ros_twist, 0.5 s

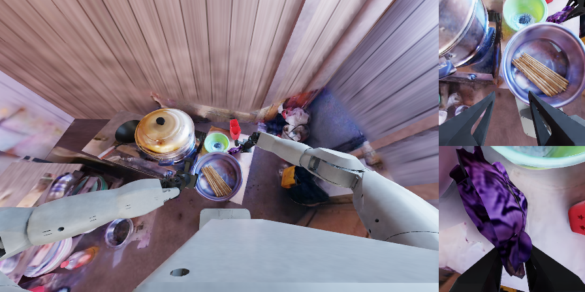R 594 -117 21, 1 37 -93, 100 -3 0, 30. L 336 216 223, 45 -12 -88, -26 -97 0, 60. Base. Head 0 62. Camera 161 59 905, 47 0 -88, 0 -100 0

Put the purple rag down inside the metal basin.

right_twist: {linear: {x: -0.019, y: -0.062, z: 0.148}, angular: {x: -0.02, y: 0.02, z: -0.02}}
right_gripper: {position: 0.000}
left_twist: {linear: {x: 0.000, y: 0.000, z: 0.000}, angular: {x: 0.00, y: 0.00, z: 0.00}}
left_gripper: {position: 0.060}
cmd_vel: {linear: {x: 0.000, y: 0.000}, angular: {z: 0.000}}
head: {pan: 0.00, tilt: 0.00}
